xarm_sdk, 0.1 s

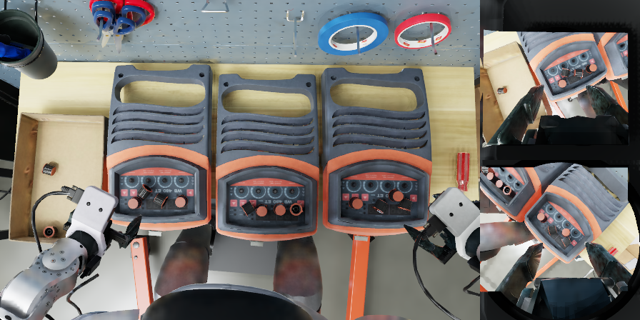R 142 -298 158, 36 39 -85, 73 -69 -1, 69. L 130 222 157, 48 -22 -85, -41 -91 1, 69. Camera 153 0 855, 10 2 -99, 3 -100 -2
right.set_servo_cartesian([142.4, -298.1, 158.0, -179.5, -31.8, 46.2])
right.set_gripper_position(719)
left.set_servo_cartesian([130.2, 222.1, 156.8, 179.6, -31.4, -23.7])
left.set_gripper_position(719)

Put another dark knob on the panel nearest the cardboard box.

right.set_servo_cartesian([142.4, -298.2, 158.0, -179.5, -31.8, 46.2])
right.set_gripper_position(731)
left.set_servo_cartesian([134.7, 222.0, 161.3, 180.2, -32.4, -23.6])
left.set_gripper_position(724)
